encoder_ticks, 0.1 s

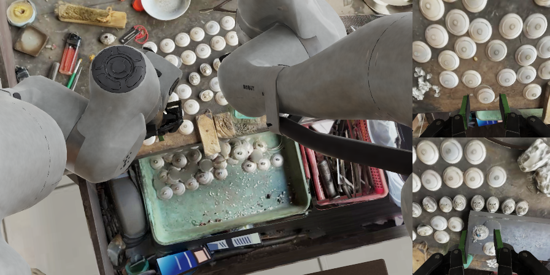R joints 14 23 8 -126 -7 148 10, 509 -90 35, 0 0 -100, 32 -95 0, 40. L joints -4 14 -19 -147 12 160 -41, 401 116 18, 0 0 -100, 13 -99 0, 46. Camera 118 30 1101, 24 -2 -97, -8 -100 0
2210,2315,2143,612,1973,3737,2159,40,1998,2208,1834,370,2188,3871,1583,46

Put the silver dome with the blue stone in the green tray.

2211,2319,2142,612,1972,3742,2160,40,1994,2221,1839,377,2194,3875,1578,46
